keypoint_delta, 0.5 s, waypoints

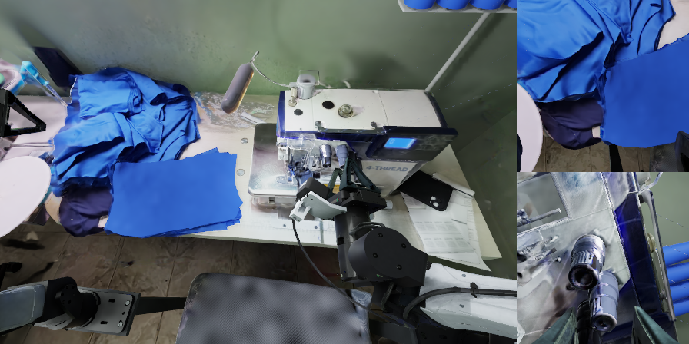R 154 368 215, 6 0 100, 30 -95 -2, 37. L -425 257 250, 2 89 45, 100 2 -7, 98. Camera 575, -3 86 50, 100 3 0

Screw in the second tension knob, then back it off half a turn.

R499501504509490499499513499 L500500500
